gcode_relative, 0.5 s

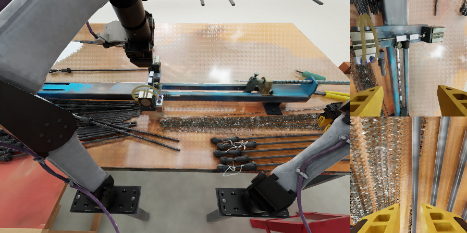R 254 -563 48, 0 1 -100, -99 -11 0, 18. L 347 102 305, 50 1 -87, 87 0 50, 57. Camera -82 1 551, 60 2 -80, 2 -100 -1

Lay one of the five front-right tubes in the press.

T1 G91 G1 X-4.1 Y-0.1 Z-12.1 A0.0 B0.0 C0.0 S16.8
